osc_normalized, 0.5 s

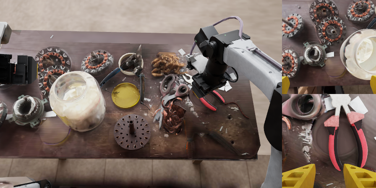R 363 -168 73, -2 1 -100, 52 -85 -2, 33. L 276 358 312, 47 2 -88, 0 -100 -2, 94. Camera -33 31 808, 46 2 -89, 3 -100 -1

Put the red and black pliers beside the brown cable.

[-0.012, -0.027, -0.188, 0.000, 0.000, 0.000, 0.31, 0.000, 0.000, 0.000, 0.000, 0.000, 0.000, -1.00]
